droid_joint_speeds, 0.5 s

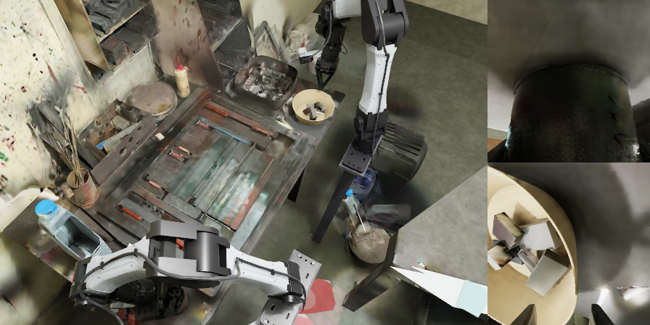R joints -43 110 74 -76 -15 -54, 216 -406 79, -9 43 -90, 11 -89 -44, 31. L joints 34 130 92 -84 0 0, 241 424 41, -44 -30 -85, 57 -82 0, 64. Camera -1 489 939, 28 -47 -84, -86 -51 0

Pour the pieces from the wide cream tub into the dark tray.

[-0.01, -0.01, -0.01, 0.02, -0.02, 0.02, 0.70, 0.00, -0.23, -0.02, -0.11, 0.00, 0.00, 0.76]
